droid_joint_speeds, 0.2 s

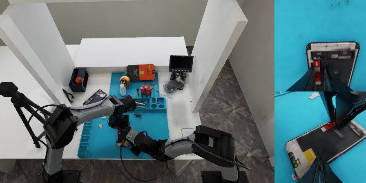R joints 72 116 54 26 12 8, 184 62 19, 44 68 -58, 85 -53 1, 6. L joints -48 120 88 -58 1 -47, 258 111 19, -2 1 -100, -2 -100 -1, 16. Camera -117 -12 907, 57 3 -82, 1 -100 -3

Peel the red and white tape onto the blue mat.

[0.00, 0.00, 0.00, 0.00, 0.00, 0.00, 0.94, 0.02, 0.02, 0.03, -0.03, 0.02, 0.02, 0.97]
